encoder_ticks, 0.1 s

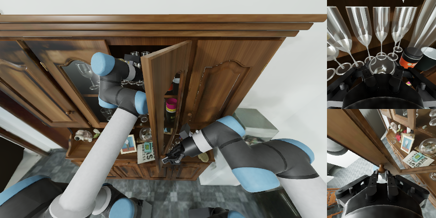R joints -164 -118 97 -73 -42 -43, 181 77 526, -16 73 -66, 82 -27 -50, 20. L joints -201 -98 72 -125 -92 1, 568 225 725, 80 -34 -49, -40 -92 0, 65. Camera 17 81 960, 75 6 -66, 8 -100 0
181,709,3152,1217,1575,1557,20,-234,937,2864,631,997,2065,65

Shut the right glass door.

181,709,3152,1217,1575,1557,0,-233,936,2872,628,998,2065,26
